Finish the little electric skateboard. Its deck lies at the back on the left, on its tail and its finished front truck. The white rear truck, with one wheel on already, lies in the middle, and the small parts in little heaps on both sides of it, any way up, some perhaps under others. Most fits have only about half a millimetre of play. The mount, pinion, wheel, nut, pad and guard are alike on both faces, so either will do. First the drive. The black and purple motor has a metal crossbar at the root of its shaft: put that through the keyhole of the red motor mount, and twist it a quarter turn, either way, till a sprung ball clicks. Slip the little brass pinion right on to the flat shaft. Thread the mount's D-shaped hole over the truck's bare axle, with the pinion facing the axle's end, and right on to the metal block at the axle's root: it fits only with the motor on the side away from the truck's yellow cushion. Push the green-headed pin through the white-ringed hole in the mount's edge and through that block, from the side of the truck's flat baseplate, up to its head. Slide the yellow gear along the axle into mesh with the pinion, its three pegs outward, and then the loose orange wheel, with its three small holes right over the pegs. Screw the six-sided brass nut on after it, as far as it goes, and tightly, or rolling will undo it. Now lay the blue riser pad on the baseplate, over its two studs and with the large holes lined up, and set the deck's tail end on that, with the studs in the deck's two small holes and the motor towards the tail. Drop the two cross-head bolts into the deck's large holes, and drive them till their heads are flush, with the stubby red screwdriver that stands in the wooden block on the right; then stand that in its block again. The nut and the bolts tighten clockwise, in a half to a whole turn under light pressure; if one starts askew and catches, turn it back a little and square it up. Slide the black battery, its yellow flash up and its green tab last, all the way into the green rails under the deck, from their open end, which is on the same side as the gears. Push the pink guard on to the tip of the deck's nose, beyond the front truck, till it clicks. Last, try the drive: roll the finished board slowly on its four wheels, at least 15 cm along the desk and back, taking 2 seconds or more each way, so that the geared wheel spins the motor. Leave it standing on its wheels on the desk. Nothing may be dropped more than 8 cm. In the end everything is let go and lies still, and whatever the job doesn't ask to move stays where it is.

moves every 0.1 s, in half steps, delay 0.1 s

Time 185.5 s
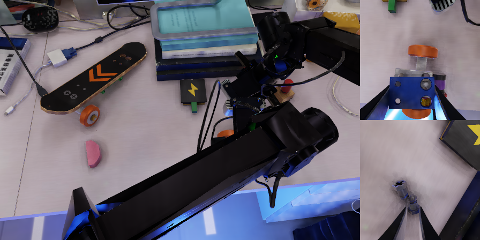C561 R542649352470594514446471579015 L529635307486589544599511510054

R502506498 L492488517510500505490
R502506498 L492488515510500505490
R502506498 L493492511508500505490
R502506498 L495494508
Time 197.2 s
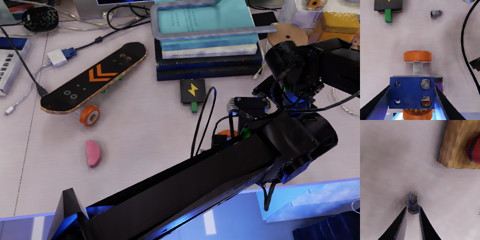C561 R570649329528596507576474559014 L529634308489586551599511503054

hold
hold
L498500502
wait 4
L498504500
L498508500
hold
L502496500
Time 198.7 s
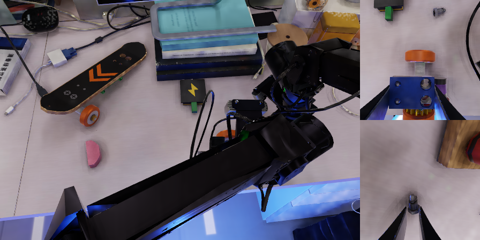C561 R570649329528596507576474559014 L529636308488585551599511504054

L502500500
hold
L500504500
L500508500
L502506500
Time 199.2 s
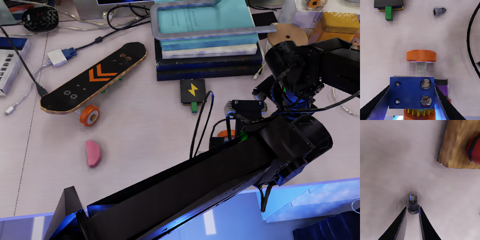C561 R570649329528596507576474559014 L528637308488585551599511504054

L502504500
L502504500
L500506500
L500506500
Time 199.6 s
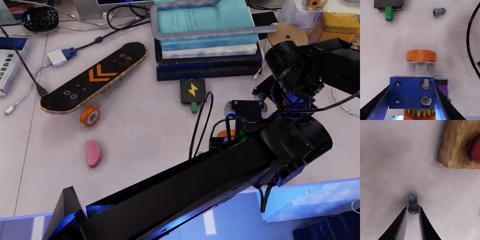C561 R570649329528596507576474559014 L528637308489585551599511504054

L500506500
L502504500
L502504500
L500504498
L502504498
L502504498
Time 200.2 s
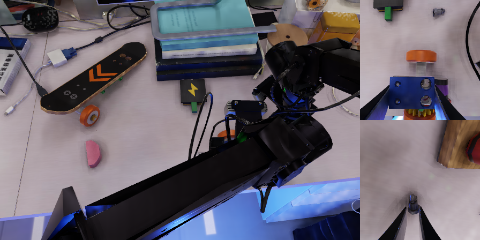C561 R570649329528596507576474559014 L529637308489585551599510504054

L500504498
hold
L502494498
L504484498
L504476500
L502468500
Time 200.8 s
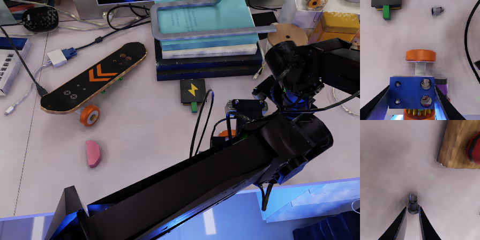C561 R570649329528596507576474559014 L530636308490586549599510503054

L500474500
L498484500
L498490500
L500490500
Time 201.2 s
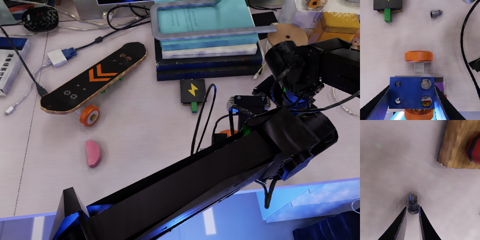C561 R570649329528596507576474559014 L530634308489586549599510503054

L500490500
L500490500
L500490502
L498490504
L498492502
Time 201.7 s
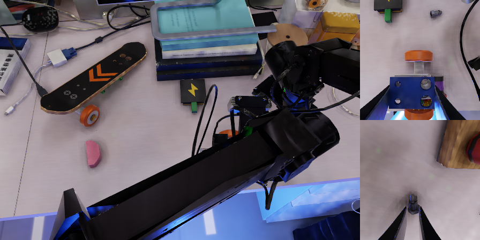C561 R570649329528596507576474559014 L530634308489586550599511503054

L500494502
L500496500
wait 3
L502502500
L502508500502500496490
L502508500
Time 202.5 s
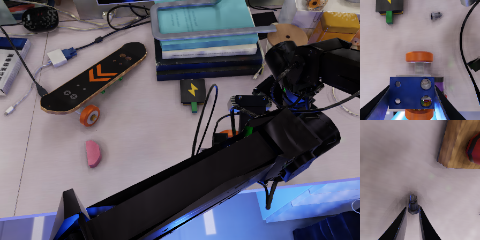C561 R570649329528596507576474559014 L529634308489585551599511504054

L504504502
L504500502
hold
L500504500
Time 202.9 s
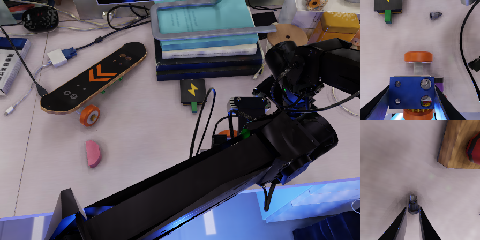C561 R570649329528596507576474559014 L530634308490585551599510504054

L500510500
L500508500
L500504500
hold
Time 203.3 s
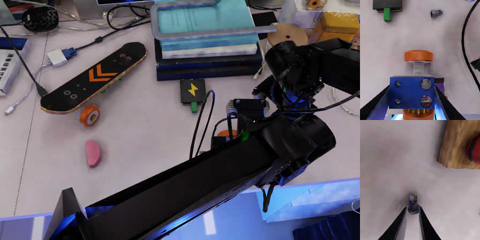C561 R570649329528596507576474559014 L529636308490585551599510504054

L500502502
L500504502
L502504502
L502502502
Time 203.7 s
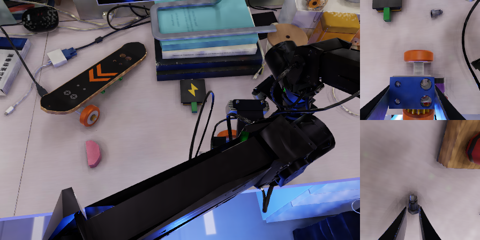C561 R570649329528596507576474559014 L530636308490585551599509504054

L500504500
L500508502
L498512502
L500508502
L502506500
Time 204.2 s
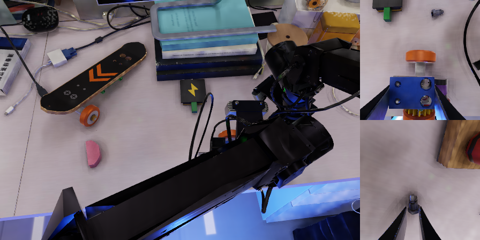C561 R570649329528596507576474559014 L529637308490585552599510504054

L502506500
L502506500
L502506500
L502506500
L502504500
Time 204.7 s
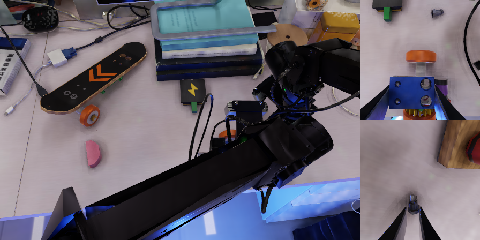C561 R570649329528596507576474559014 L529637308490585552599509504054

hold
hold
hold
hold
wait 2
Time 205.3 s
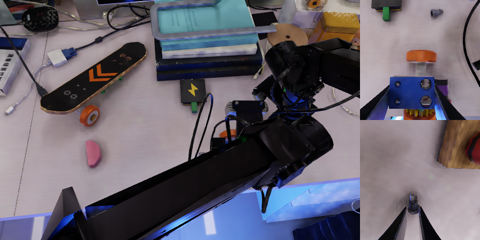C561 R570649329528596507576474559014 L529637308490585552600509504054

hold
hold
L500494500
L502484500
L502476500
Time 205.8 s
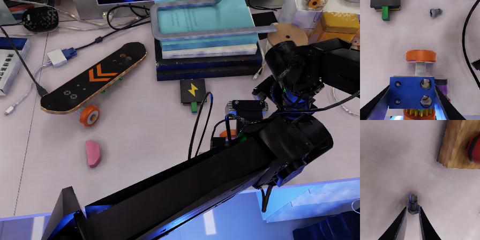C561 R570649329528596507576474559014 L530636308491586551600508504054

L500472500
L498482498
L498492498
L498496498
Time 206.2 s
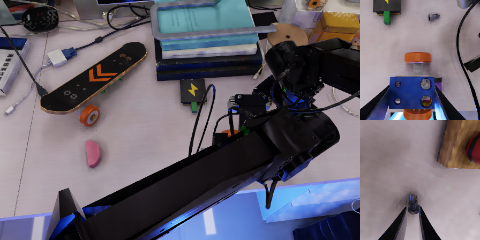C561 R570649329528596507576474559014 L530633309491586551600508504054

L498494498
L498494498
L498494500
L498494500
L498494502
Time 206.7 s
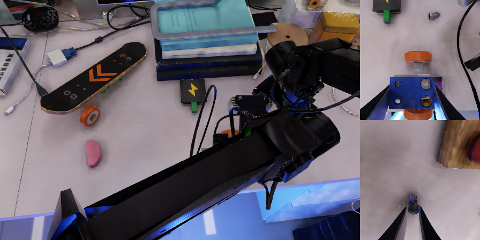C561 R570649329528596507576474559014 L530633308491586551600509503054

L500494500
L500496500
hold
hold
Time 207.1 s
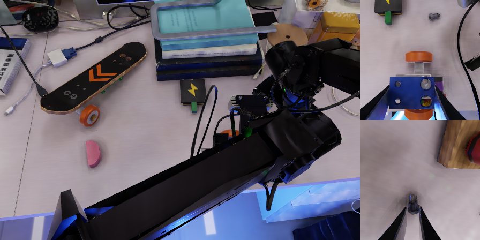C561 R570649329528596507576474559014 L530633308490585551599509504054

hold
L502504502
L504510502498500500490
L502510502
L502510500
L500510500
L502508498
L500508500
L500508498
L500508498
L502506498
L502506500
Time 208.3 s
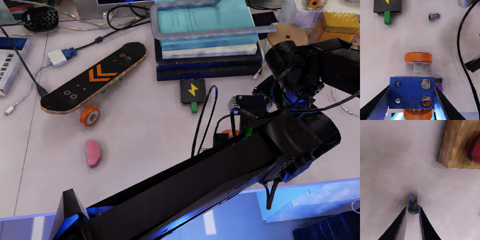C561 R570649329528596507576474559014 L530634309490585551599510504054

L500502500
hold
hold
L500498498
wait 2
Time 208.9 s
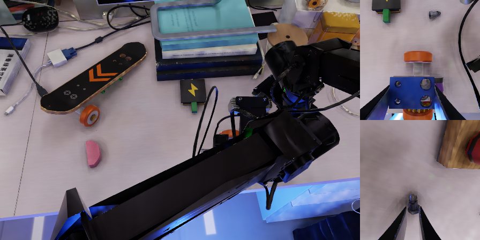C561 R570649329528596507576474559014 L530635308490586550599510504054

L500496500
L500496498
L502496498
hold
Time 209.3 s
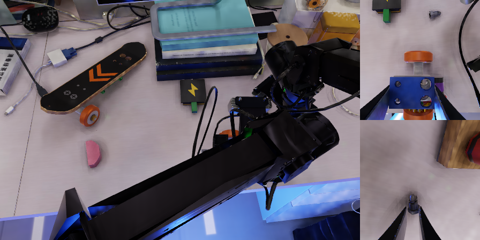C561 R570649329528596507576474559014 L530634308490586551599510504054

hold
L498504500
L498508500
L498508500
L500504500
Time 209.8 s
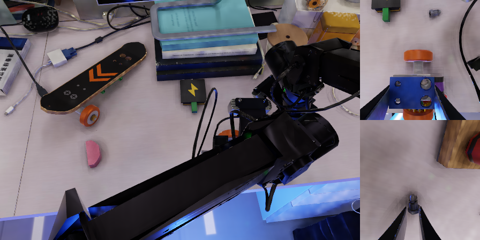C561 R570649329528596507576474559014 L530636308490586550599510503054

L500502502
L498502504
L498502502
L500502504
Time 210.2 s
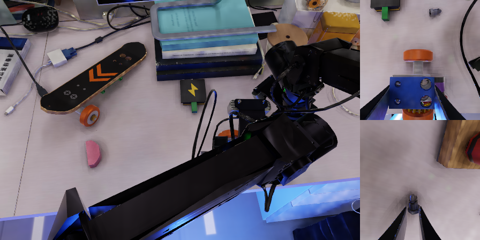C561 R570649329528596507576474559014 L530636308490586551599510504054

L500502502
L500504500
L500508502
L498510502
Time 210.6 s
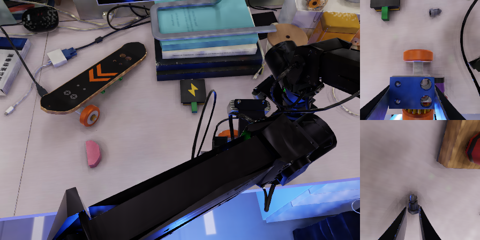C561 R570649329528596507576474559014 L530636308490586551600509504054

L498508502
L498506500
L498504500
L498504500
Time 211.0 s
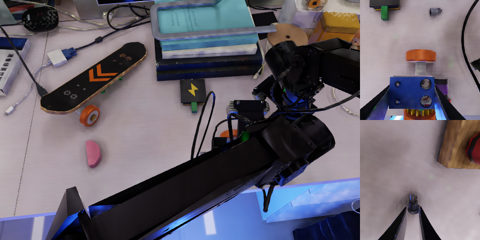C561 R570649329528596507576474559014 L530637308490586551600509504054

L498504500
L498504500
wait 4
L500494500
L502484500
L504476502
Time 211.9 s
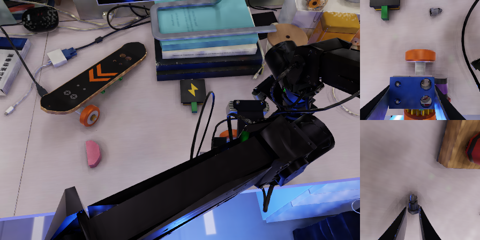C561 R570649329528596507576474559014 L530636308491586550600509504054

L504476502
L502488500
hold
hold
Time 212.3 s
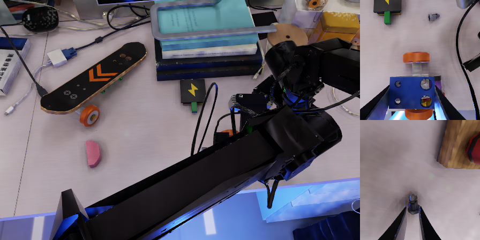C561 R570649329528596507576474559014 L530633309490586550600509504054

hold
hold
hold
hold
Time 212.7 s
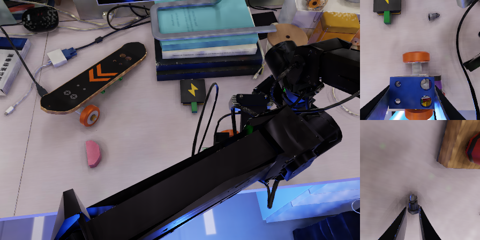C561 R570649329528596507576474559014 L531633308490586550600509503054

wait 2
L498504502502496502490
L496510502500490504490
L496514500500490504490
L494508497500494502490
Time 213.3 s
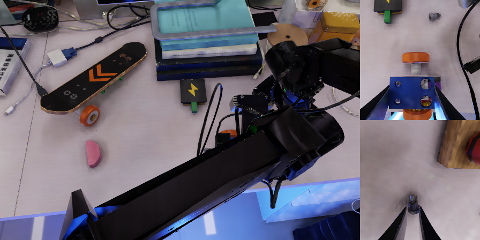C561 R570649329528596507576474559014 L531635309487586550599511507054

hold
hold
L500496502
L500496502
